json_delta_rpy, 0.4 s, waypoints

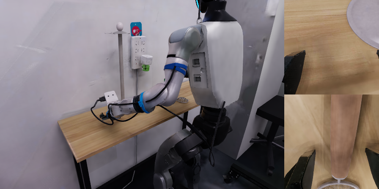R 242 -75 14, -1 -1 -100, 93 -36 0, 55. L 266 289 43, 83 -20 -53, -21 -98 5, 80. Camera -348 575 432, 73 -55 -40, -60 -80 0

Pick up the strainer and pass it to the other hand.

{"right": {"position": {"x": -2.5, "y": -6.1, "z": 27.3}, "rotation": {"roll": 15.4, "pitch": -6.0, "yaw": -1.0}, "grip": 0.69}}
